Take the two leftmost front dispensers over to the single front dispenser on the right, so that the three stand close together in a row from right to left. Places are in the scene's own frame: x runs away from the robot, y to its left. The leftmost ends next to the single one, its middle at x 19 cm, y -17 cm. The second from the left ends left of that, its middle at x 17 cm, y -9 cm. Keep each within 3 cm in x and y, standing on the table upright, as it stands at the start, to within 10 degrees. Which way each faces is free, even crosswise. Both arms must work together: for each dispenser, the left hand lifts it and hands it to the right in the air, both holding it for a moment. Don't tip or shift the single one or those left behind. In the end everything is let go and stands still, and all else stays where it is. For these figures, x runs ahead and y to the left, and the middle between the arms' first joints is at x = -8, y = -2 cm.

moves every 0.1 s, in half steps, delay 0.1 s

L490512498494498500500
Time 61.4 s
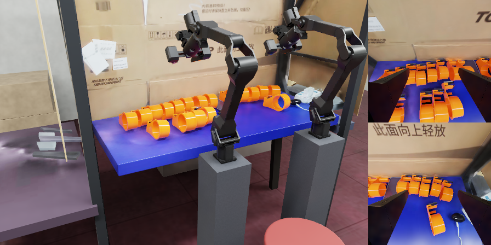C524 R607575620470565570592499540086 L497573574466563570590501543086

L461542492476494497500
L426582477456488493500
L401614455440484487500
L392632430429484478500
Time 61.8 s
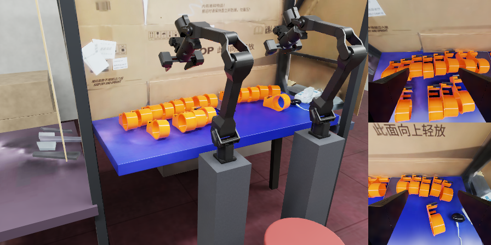C524 R607575620470565570592499540086 L487584571465577554588507547086

L399634408427486469500
L414626395433488464500
L436606396444490461500
L457578413460492464500
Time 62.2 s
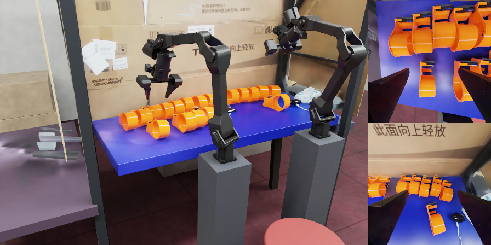C524 R607575620470565570592499540086 L469610552483598509586511550086

L478546445476496476500
L491518478492500491500
L499502496
hold
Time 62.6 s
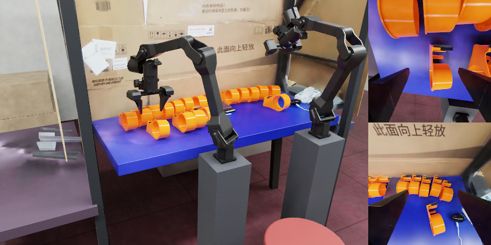C524 R607575620470565570592499540086 L465618542497600494586506551086

hold
hold
hold
L494510500500500500460
L490520498500500500460
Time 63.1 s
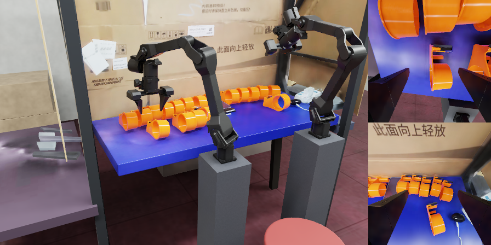C524 R607575620470565570592499540086 L465618542497600494586506551079

L490526495500502500460
L493528495499502499476
L496528498
L497528500
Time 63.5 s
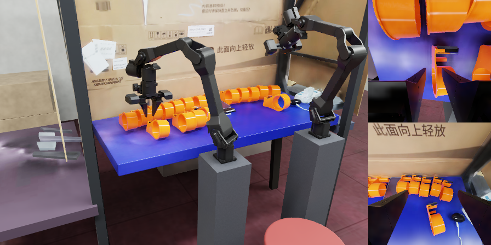C524 R607575620470565570592499540086 L464623541497600494586506550027

L499528499
L499530499
L499528499
L499528499
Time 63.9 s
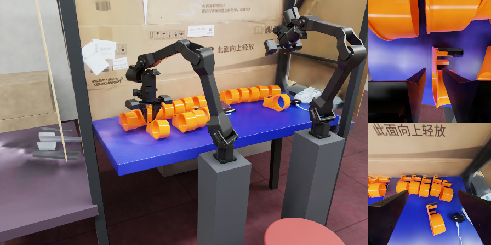C524 R607575620470565570592499540086 L463628541497600494586506550027

L499528499
L497530500
L497530500
L499528499
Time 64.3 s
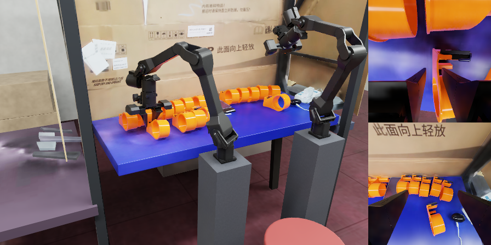C524 R607575620470565570592499540086 L463634541497600494586506550027

L500516500500500500473
L500506500500500500473
L500500500501500501488
hold
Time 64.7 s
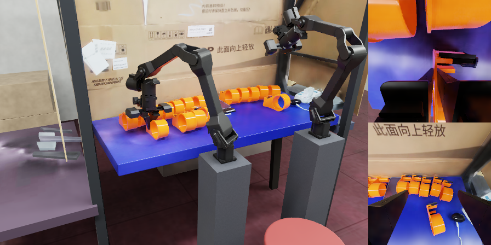C524 R607575620470565570592499540086 L463636541497600494586506550002

hold
hold
L499488499
L497474500
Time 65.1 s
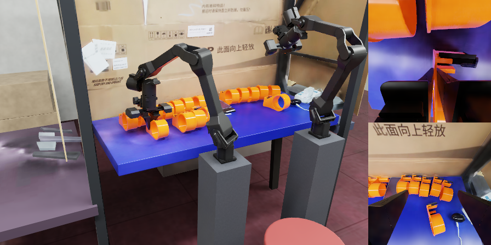C524 R607575620470565570592499540086 L463636541496600494586506550002

L494446500
L495424497
L496408498502500496498
L497402500505500493498
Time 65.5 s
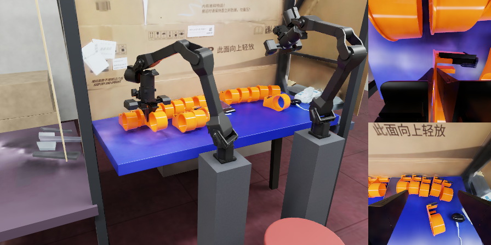C524 R607575620470565570592499540086 L462625541497600494586505550002

L497414500505500493498
L501432499505500493498
L501464501
L501488501
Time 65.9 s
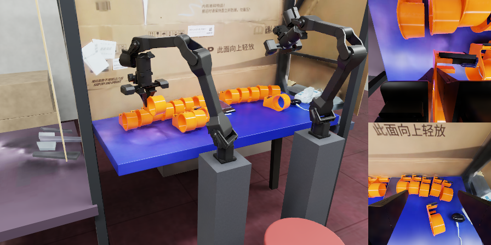C524 R607575620470565570592499540086 L462609541503600498586499551002

L500500500
hold
hold
hold
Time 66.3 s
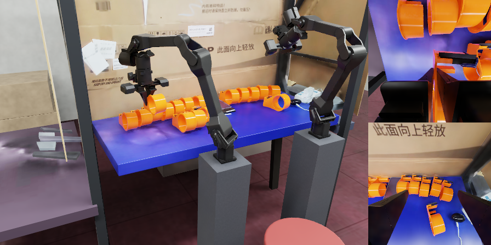C524 R607575620470565570592499540086 L462609541503600498586499551002

R495502497
R477510486494496500500
R452518470489492502500
R433524452484490501500
R421532436483488499500
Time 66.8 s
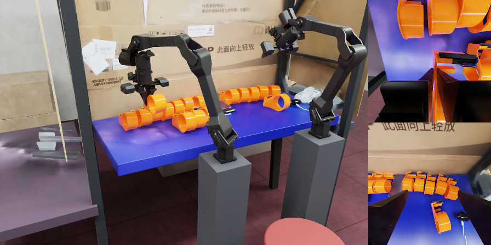C524 R600577616467568565590501544086 L462609541503600498586499551002

R414536421480484496500
R416538409481484493500
R419536398482484492500
R431536393485484489500
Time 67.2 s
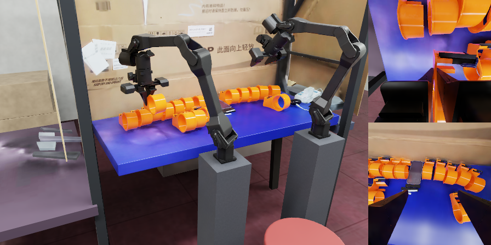C524 R584584600464577552585504553086 L462609541503600498586499551002

R442532391488482489500
R456528397491484490500
R468522408495486488500
R479518422498488491500
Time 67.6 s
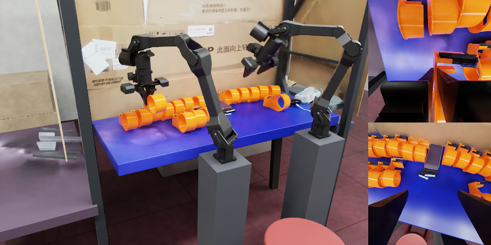C524 R572591576465584541578501563086 L462609541503600498586499551002

R485510441500492494500
R492506467500496497500
R496502487
hold
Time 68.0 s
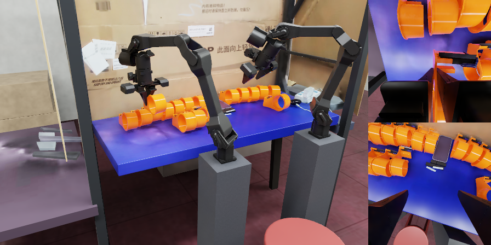C524 R570592568466585540575499566086 L462609541503600498586499551002

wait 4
L503500506
L510500518
L524498535500498500498
L538500552
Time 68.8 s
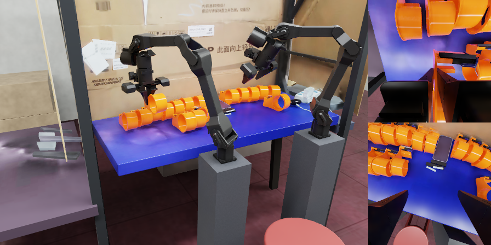C524 R570593568466585540575499566086 L463609543503600498586499550002

L550500565500494500498
L564500574500494500498
L579500582500494500498
L593500583500492500498
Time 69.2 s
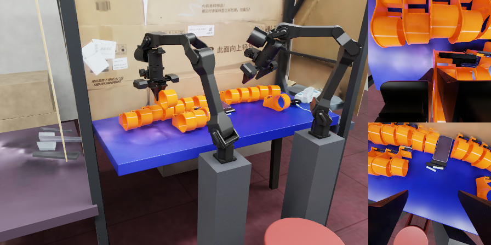C524 R570593568466585540575499566086 L474609556502600497585500553002

L606498582500492500498
L617498577500492500498
L625498571500492500498
L633500561500492500498
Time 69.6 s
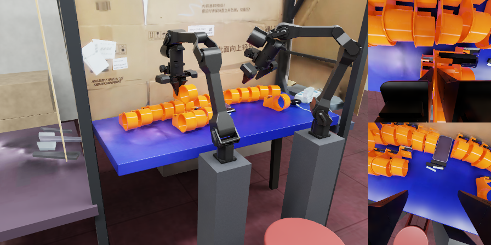C524 R570593568466585540575499566086 L495609572501600496582501557002

L634500551500492500498
L634500539501492499498
L627500526501492499498
L621500515500494500498
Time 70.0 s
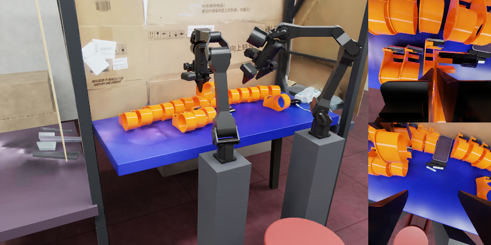C524 R570593568466585540575499566086 L525609582500600496578502562002

L611500508500494500498
L596500503
L577500499500496500498
L555500499
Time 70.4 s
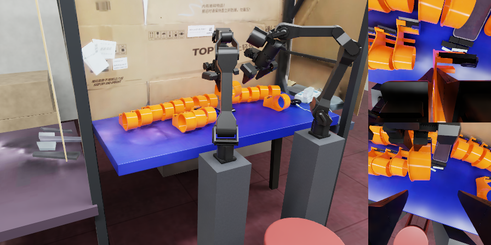C524 R570593568466585540575499566086 L542609583500600496576503565002

L533500498
L513500499
hold
hold
